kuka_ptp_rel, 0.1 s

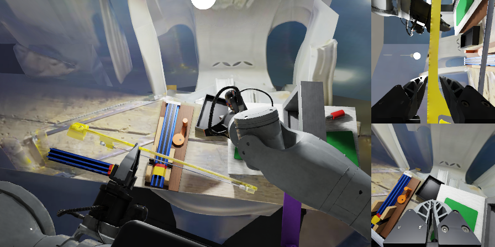R joints -46 -60 4 -98 89 37 -46, 375 20 132, 36 26 -90, 58 -81 0, 0. L joints 145 -89 -89 -97 92 -1 49, 215 186 202, 100 -4 -1, -1 1 -100, 25. Camera 88 22 992, 27 10 -96, 35 -94 0

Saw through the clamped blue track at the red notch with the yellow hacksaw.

L: PTP_REL {A1 -0.46, A2 -0.65, A3 0.04, A4 0.81, A5 -0.21, A6 0.40, A7 -0.02}
L: GRIP(0.0)
